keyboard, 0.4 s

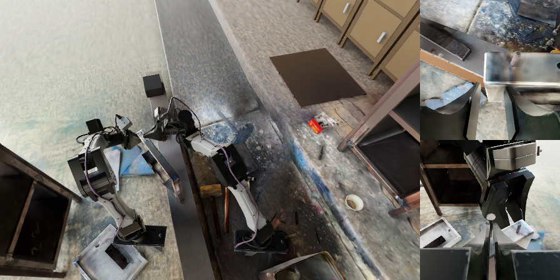R -278 777 546, -99 -9 -14, -15 1 99, 4. L -343 860 587, 71 37 59, 64 -1 -77, 30. Camera 1362, 0 83 56, 100 0 0

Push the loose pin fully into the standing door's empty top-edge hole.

R> f1 x4 L> d1 r1 w1 x30
